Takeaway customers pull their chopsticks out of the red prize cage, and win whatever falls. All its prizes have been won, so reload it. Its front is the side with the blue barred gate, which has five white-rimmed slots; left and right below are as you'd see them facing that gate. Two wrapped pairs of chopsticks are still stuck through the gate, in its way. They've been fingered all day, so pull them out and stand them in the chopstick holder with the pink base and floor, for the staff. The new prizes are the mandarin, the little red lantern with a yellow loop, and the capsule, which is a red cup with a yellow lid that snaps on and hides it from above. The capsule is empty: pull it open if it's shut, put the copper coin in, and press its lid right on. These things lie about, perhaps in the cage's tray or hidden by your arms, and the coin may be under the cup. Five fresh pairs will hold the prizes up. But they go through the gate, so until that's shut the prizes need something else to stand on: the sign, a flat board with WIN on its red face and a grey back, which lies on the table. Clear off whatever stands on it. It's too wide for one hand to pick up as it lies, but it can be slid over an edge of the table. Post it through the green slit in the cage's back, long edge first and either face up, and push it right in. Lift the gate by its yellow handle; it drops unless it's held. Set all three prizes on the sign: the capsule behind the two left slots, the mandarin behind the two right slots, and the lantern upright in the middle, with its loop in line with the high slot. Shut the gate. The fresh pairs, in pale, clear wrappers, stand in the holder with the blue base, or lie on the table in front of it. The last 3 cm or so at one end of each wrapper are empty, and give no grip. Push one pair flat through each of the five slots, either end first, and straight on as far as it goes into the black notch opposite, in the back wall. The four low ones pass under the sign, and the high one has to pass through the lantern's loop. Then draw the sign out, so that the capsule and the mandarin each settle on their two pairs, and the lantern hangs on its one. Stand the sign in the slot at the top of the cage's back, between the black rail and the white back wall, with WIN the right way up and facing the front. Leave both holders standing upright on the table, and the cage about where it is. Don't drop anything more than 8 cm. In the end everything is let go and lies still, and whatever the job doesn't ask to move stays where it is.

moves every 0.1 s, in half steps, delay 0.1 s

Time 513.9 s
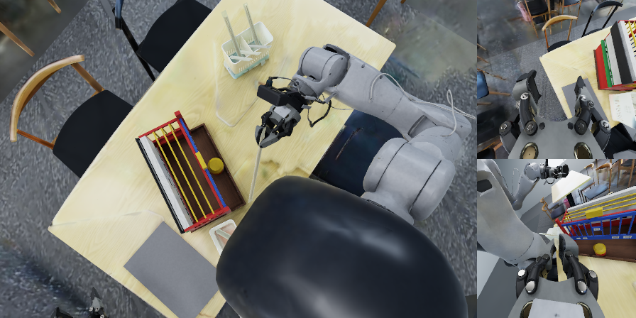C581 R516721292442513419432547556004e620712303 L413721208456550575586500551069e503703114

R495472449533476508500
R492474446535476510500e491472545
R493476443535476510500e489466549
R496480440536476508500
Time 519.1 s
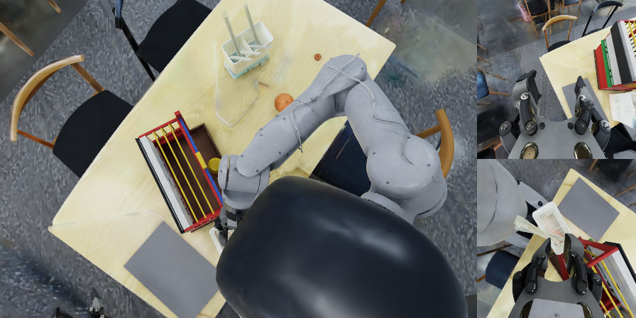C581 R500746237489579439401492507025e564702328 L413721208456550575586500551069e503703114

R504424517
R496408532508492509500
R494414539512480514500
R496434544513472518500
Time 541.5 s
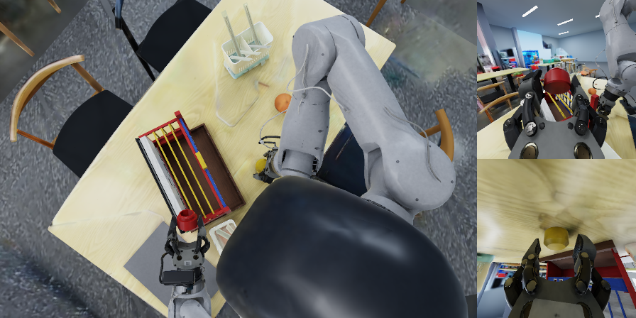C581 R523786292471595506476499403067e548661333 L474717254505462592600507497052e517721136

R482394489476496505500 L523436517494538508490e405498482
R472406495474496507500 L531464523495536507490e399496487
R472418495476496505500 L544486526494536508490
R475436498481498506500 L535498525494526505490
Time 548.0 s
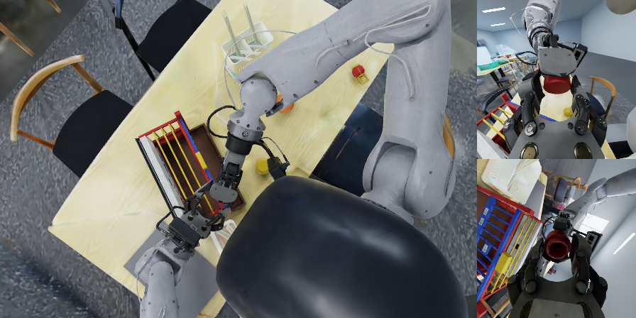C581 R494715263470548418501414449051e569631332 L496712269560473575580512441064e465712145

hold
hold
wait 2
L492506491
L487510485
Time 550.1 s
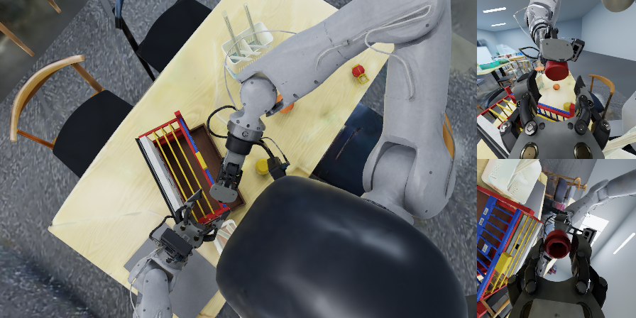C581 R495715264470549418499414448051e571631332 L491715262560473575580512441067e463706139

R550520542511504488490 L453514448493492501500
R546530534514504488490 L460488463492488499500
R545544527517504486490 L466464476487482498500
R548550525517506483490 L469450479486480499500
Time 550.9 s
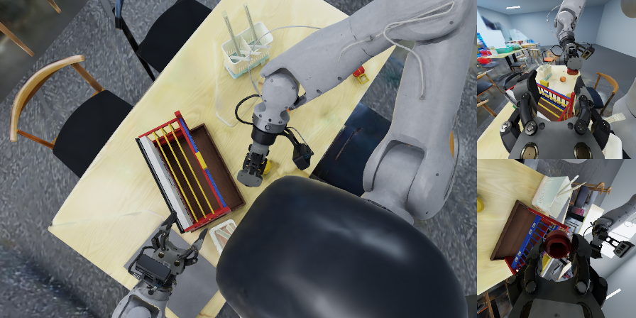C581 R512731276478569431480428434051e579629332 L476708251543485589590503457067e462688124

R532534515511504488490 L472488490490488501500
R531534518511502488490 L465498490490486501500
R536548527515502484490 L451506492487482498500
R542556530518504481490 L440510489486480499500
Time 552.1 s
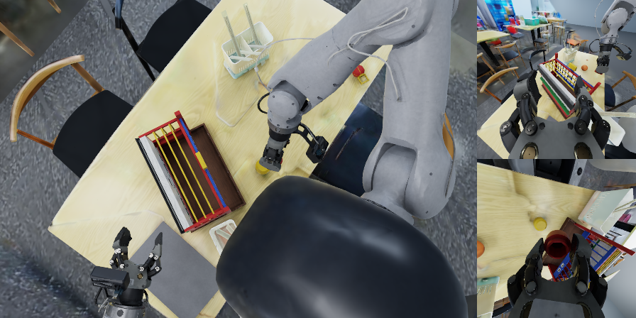C581 R528758293497590456456459420051e567631332 L448711245511508599599495489067e461667117

R511540528512502487490 L464508486490486501500
R505540527511502488490 L469508482490488501500
R503548537514504485490e463532503 L461510476487484498500
R504560547517504483490 L451514471485480497500
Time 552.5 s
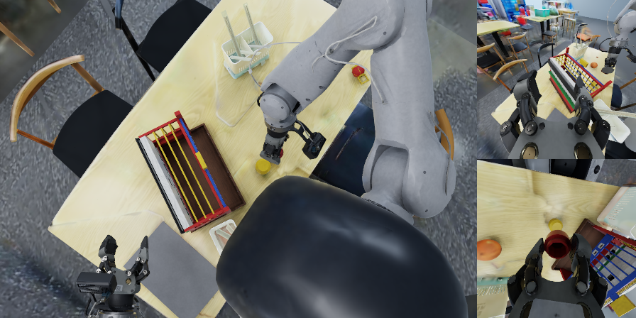C581 R530767300505594465450472418051e559635332 L440712242500516599600494501067e461660116

R501540528511502488490 L470510481489488499500
R501540528511502488490 L473510475489488499505
R502550538514504485490 L464510465489482499505
R501560547517504483490 L458512457486480499500
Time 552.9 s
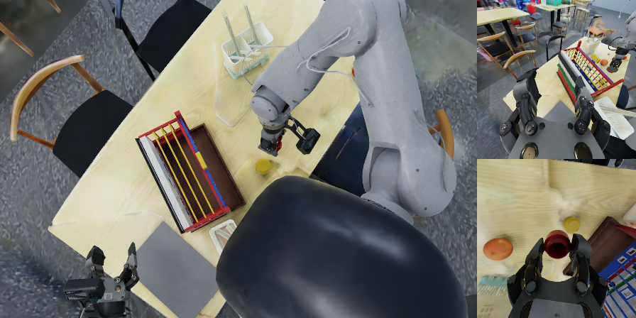C581 R530776308513596474446485417051e552642332 L432714236489524596599494513071e462652116

R501540528511502488490 L475510471490488498500
R500544521508500491490 L474510464489486499500
R500558524509502489490 L464512449483478499500
R501560523509502489490 L464512449483480499500
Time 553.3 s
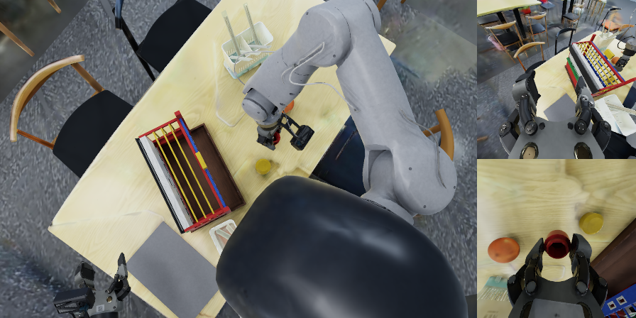C581 R530786314521596481443496418051e545650331 L426717228477533592596495526072e464643116

R502544509503500495490 L467510449486482499500
R500530500 L466512445486480499500e512448514
R499522498 L467510447486480499500e512452514
R497514497 L482508468490488498500
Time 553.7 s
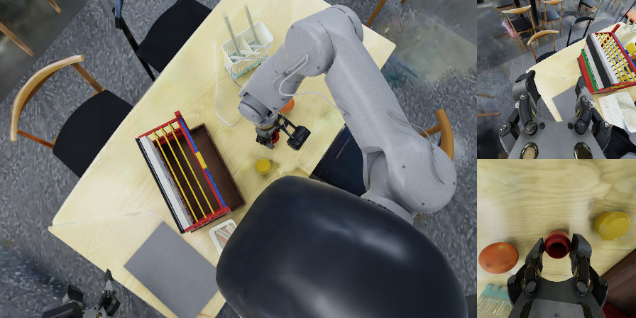C581 R531793316523596482443499418051e542657330 L419719218466542584592497539072e467634118

R497506497500500500517 L486506475492490499500
R496502498500500500517 L483506475492490499500
R497500500500500500515 L483506475492490499500
L484504479494492500500
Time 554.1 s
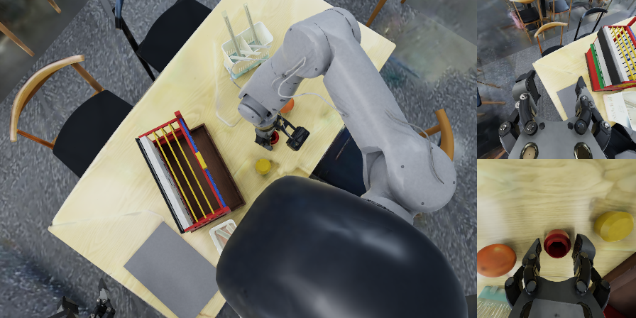C581 R531794316523596482443499418067e541658330 L416720212460547579589499545072e468630119

L488502484497494500500
L490502485497494500500
L491502487497494500500
L491500489497496500500
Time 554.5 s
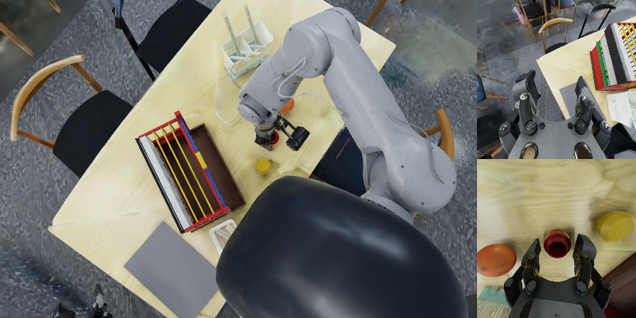C581 R531794315523596482443499418067e541658330 L414721210458548577587500549072e469628119

L492502491497496500500
L491502489497496500500
L492500491
L495500494
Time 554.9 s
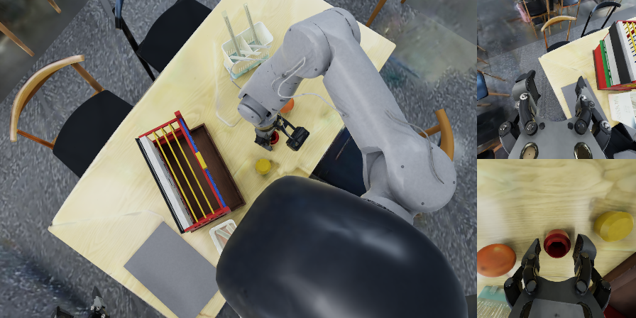C581 R530794315523596482443499418067e541658330 L413721208456550575587500550072e469628120

hold
hold
hold
R498454504
R497406508
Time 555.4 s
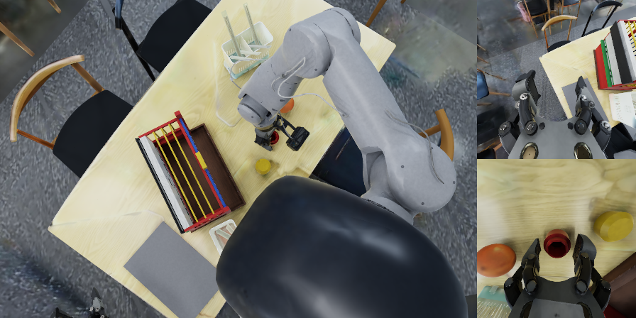C581 R531791315524595482443499418067e543653330 L413721208456550575586500550072e469627120

R501386528504500505500
R514390544505500509500
R536426551505500509494
R546458550505502509494
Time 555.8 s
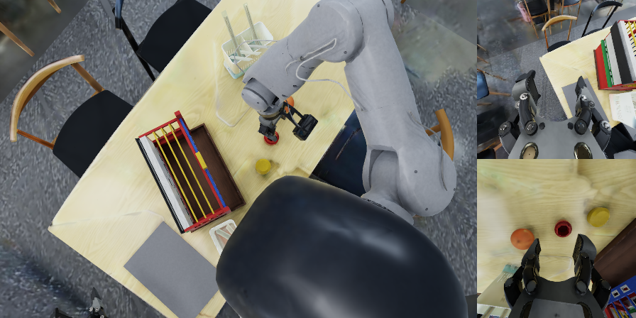C581 R534771322520597485444499417066e551638330 L413721208456550575586500550072e469627120

R554474543507502508500
R555494539505502506489
R559514534502502506490
R564524534502502506493e547512517
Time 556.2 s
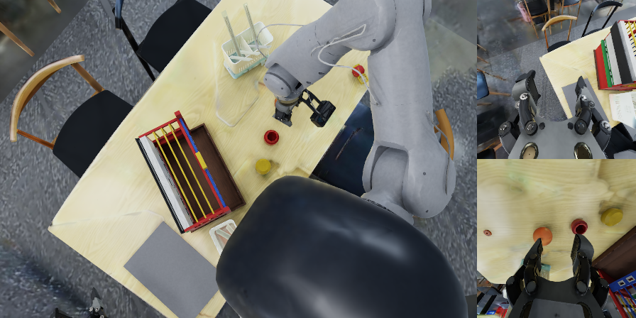C581 R544770330516598488444499417053e561633331 L413721208456550575586500551072e469627120

R544516520
R535514528503502503494
R535516544502500506495
R545520559505502506500
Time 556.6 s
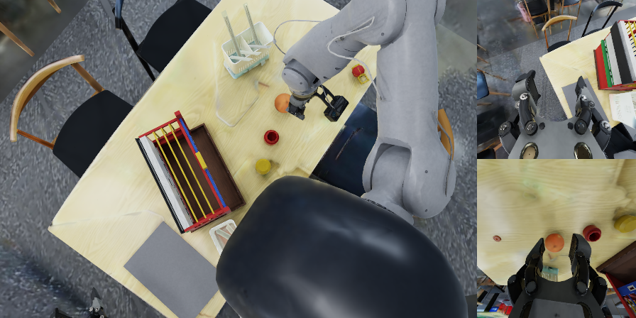C581 R553773337513599490444499417048e567635334 L413721208456550575586500551072e469627120

R531514539
R522510544503502503500
R519512558502500506500
R525514574504502505500
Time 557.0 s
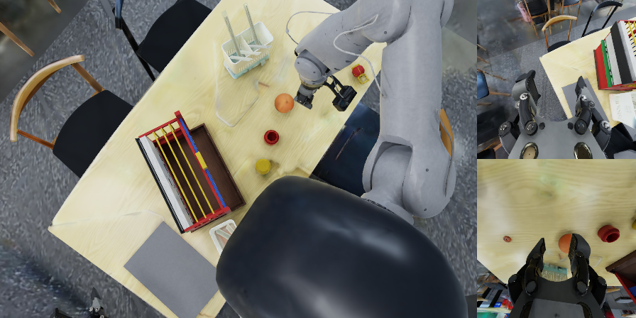C581 R557775345510599492444499417047e570637335 L413721207456550575586500551072e469627120

R519510547
R518510548504500502500
R519512558504500505500
R523514573504502505500
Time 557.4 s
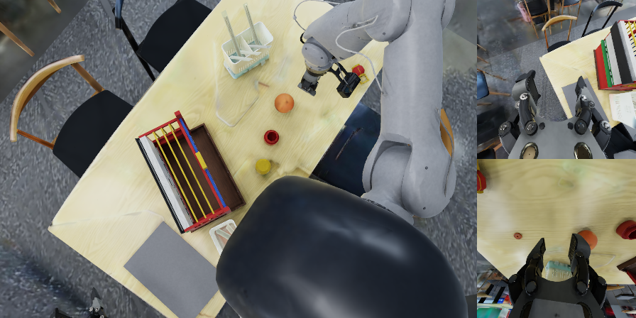C581 R561777358507600494444499417047e573641337 L413721207456550575586500551072e469627120

R518510548
R518510548503500503500
R517512559504500505500
R523514570504502505500
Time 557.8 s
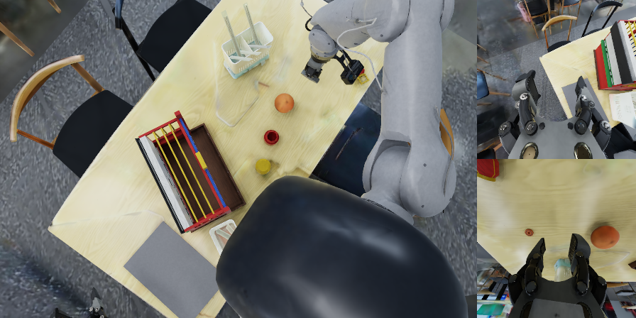C581 R564779370504600496443500418047e575645338 L413721207456550575586500551072e469627120

R517510547503500503500
R516510539
R512508535503500503500
R513508536
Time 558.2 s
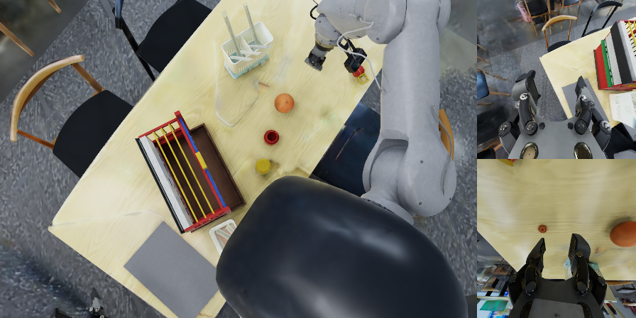C581 R566781378503600498443500418047e576649339 L413721207456550575586500551072e469627120

R511508528
R508506522501500502500
R507504518
R506504513
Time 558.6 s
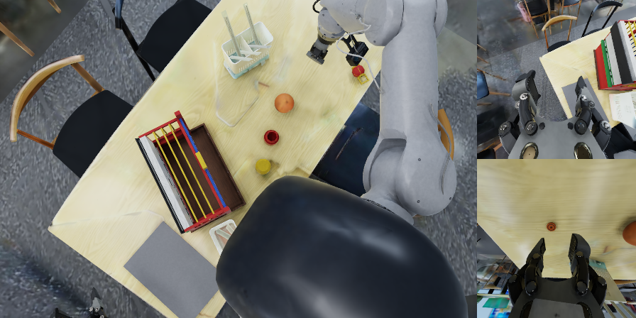C581 R568782383501600499443500418047e577653340 L413721207456550575586500551072e469627120

R505504512501500502500
R506504510
R506504510
R505502512
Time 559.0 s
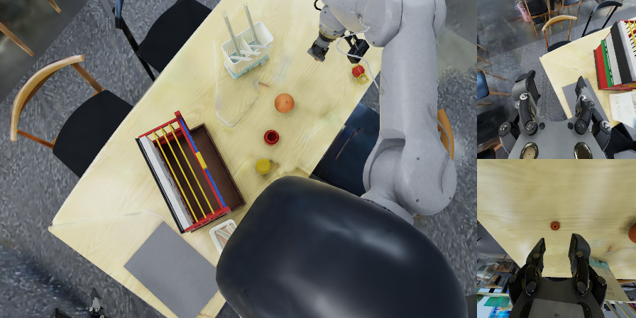C581 R568782386501600500443500418047e577654340 L413721207456550575586500551072e469627120

R504502507
R503502503
hold
hold
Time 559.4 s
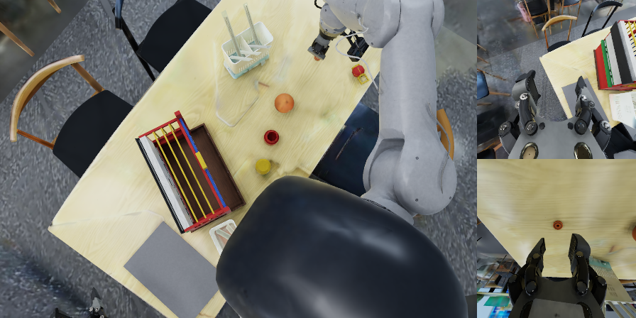C581 R569782387501600500443500418047e577656340 L413721207456550575586500551072e469627120

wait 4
R500528497
R502552496
R505542493
R506534495
R499534498
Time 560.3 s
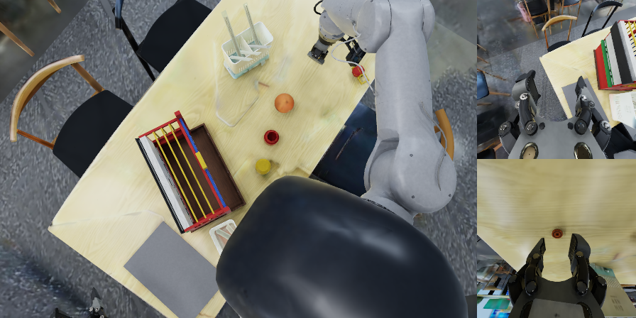C581 R569790386500600500443500418047e575662341 L413721207456550575586500551072e469627120

R500530497
R499520498
R498508501
R497504500
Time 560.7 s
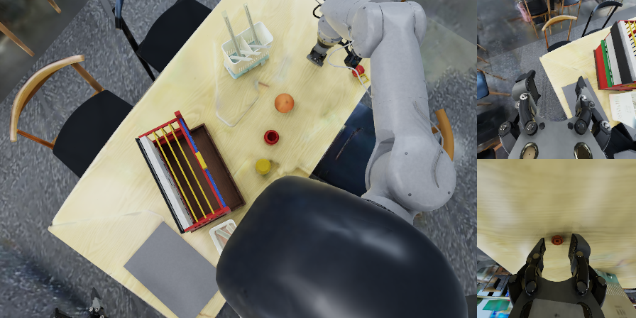C581 R570794386501600500443500418047e575666341 L413721207456550575586500551072e469627120

R497502497500500503492
R497502497500500503492
R497502497500500500484
R498504494500500500484
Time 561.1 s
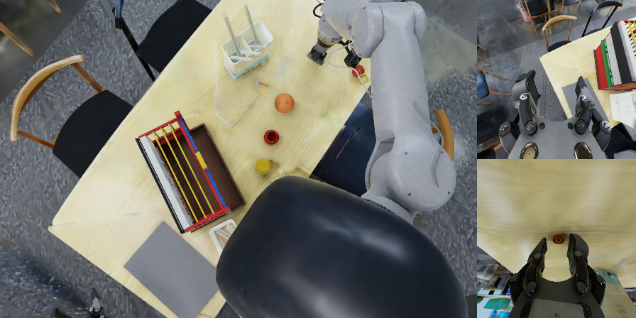C581 R570794387500600500443500418039e575666341 L413721207456550575586500551072e469627120

R498504494500500500484
R500504494500500500484
R500504494499500498484
R503502495499500498486
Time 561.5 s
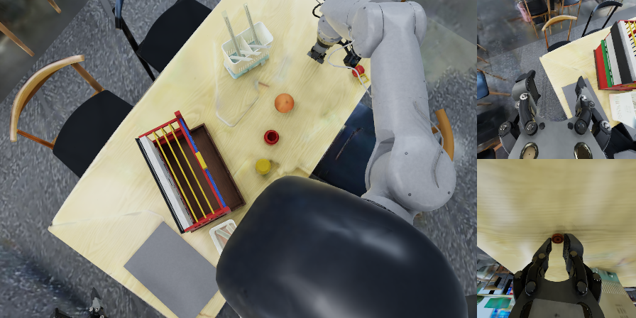C581 R569794387500600500443500418022e575666341 L413721207456550575586500551072e469627120

R503502495499500498492
R502504496499500498492
R502474496500498500492
R503442495
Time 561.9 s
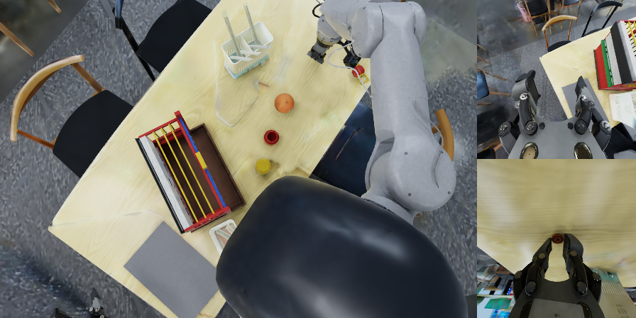C581 R570793386500600499443500418022e575664341 L413721207456550575586500551072e469627120

R497452503
R494480505
hold
hold
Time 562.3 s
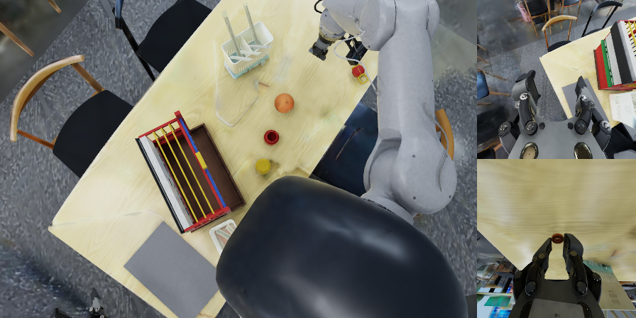C581 R569787386500600500443500418022e577656340 L413721207456550575586500551072e469627120

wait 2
R504476470
R504450446
R497458429
R494480429
R497494423
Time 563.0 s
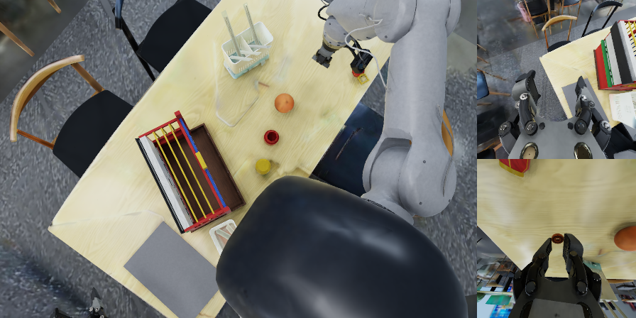C581 R570781376500600500443501418022e580648339 L413721207456550575586500551072e469627120

R496496450
R496496450
R496496440
R496498422498500501490
